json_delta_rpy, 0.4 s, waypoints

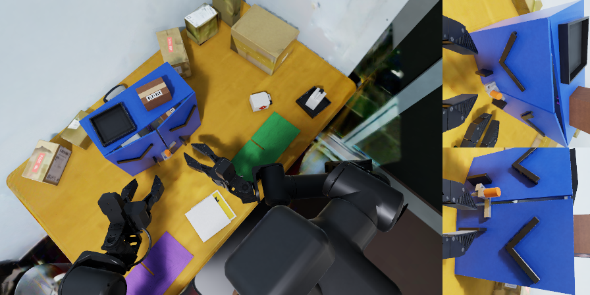R 435 -106 103, 95 10 -29, 10 -99 -2, 35. L 445 70 176, 53 -56 -64, -63 -77 15, 65. Camera 163 26 1028, 21 -22 -95, -73 -69 0

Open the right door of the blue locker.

{"right": {"position": {"x": 4.3, "y": -14.2, "z": -18.9}, "rotation": {"roll": -0.6, "pitch": -2.2, "yaw": -2.5}}, "left": {"position": {"x": 4.8, "y": -45.5, "z": -61.4}, "rotation": {"roll": 3.9, "pitch": -7.7, "yaw": 18.7}, "grip": 0.30}}
